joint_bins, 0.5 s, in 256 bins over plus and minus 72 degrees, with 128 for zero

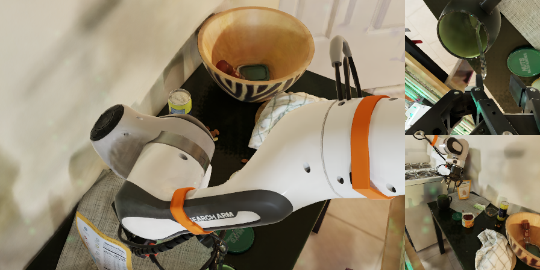R joints 67 34 -57 -107 26 96 127, 468 155 182, -45 -9 -89, 70 -66 -29, 38. Camera 319 578 1049, 23 -58 -78, -93 -37 0

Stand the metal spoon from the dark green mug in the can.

127 128 129 128 128 128 128 110
